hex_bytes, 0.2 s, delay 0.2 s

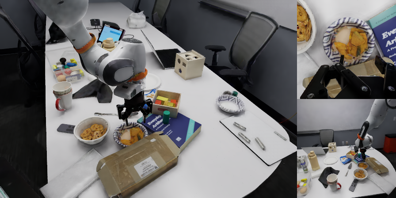R -39 551 580, 2 100 -5, 95 0 30, 71. Camera 655, 2 59 80, 100 -3 0

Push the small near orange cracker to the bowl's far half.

7FE8048057FF8077FA000
